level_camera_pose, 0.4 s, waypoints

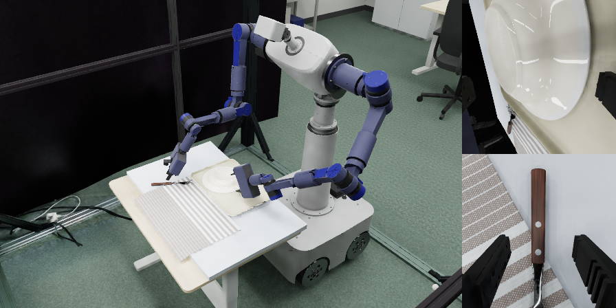R -299 1246 1642, -50 87 -5, -8 1 100, 41. L 22 1243 1581, -45 60 67, 33 80 -50, 75. Camera 1302, 0 56 83, 100 0 0
R425812661450587495492501600041 L506811645455560567533580450075

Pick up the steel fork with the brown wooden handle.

R424817660450586495492501600040 L506810645455560567533580450063
